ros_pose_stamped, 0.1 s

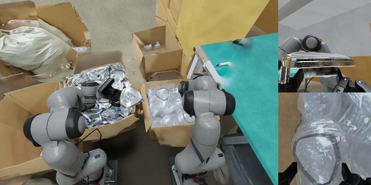R 414 -440 396, -42 2 -91, 90 -6 -42, 88. L 322 44 815, -54 -77 35, -82 58 0, 67. Camera -107 -7 1551, 54 0 -84, -5 -100 -3
right_pose: {position: {x: 0.4138, y: -0.4396, z: 0.3957}, orientation: {x: -0.712, y: -0.668, z: 0.151, w: 0.155}}
right_gripper: {position: 0.0875}
left_pose: {position: {x: 0.3221, y: 0.0438, z: 0.8148}, orientation: {x: 0.264, y: -0.507, z: 0.378, w: 0.729}}
left_gripper: {position: 0.0673}

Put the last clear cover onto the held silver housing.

right_pose: {position: {x: 0.4083, y: -0.4424, z: 0.3918}, orientation: {x: -0.699, y: -0.682, z: 0.151, w: 0.156}}
right_gripper: {position: 0.0880}
left_pose: {position: {x: 0.3218, y: 0.0439, z: 0.8146}, orientation: {x: 0.263, y: -0.507, z: 0.377, w: 0.729}}
left_gripper: {position: 0.0273}
